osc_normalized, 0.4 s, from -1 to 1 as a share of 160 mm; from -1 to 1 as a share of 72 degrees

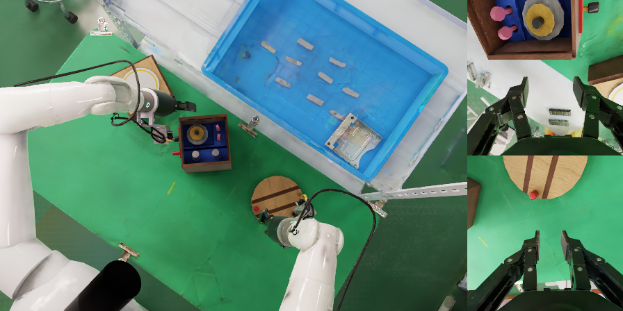R 394 -206 189, -6 20 -98, -33 -93 -17, 28. L 533 199 185, 33 -15 -93, -50 81 -31, 59. Camera 329 -141 1539, 13 10 -99, 60 -80 0

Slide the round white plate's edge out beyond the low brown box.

[0.000, 0.000, 0.000, 0.000, 0.000, 0.000, 0.37, -0.003, 0.278, -0.061, 0.058, -0.018, -0.114, -0.28]
